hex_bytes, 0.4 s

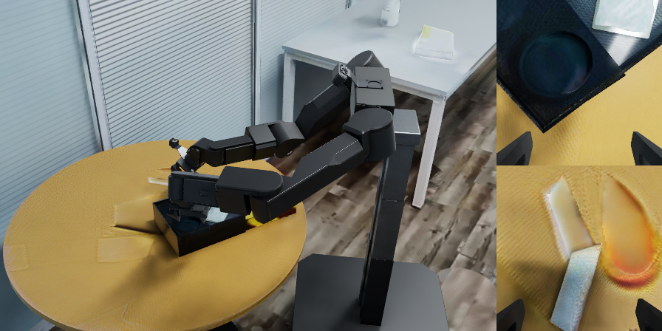R -243 1167 1655, -48 82 30, 53 -1 85, 82. L -173 1083 1299, 5 97 25, 99 -1 -15, 74. Camera 1229, 0 56 83, 100 0 0

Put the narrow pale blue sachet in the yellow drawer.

7AF7F99198087FC80F5378008008008008008003E5
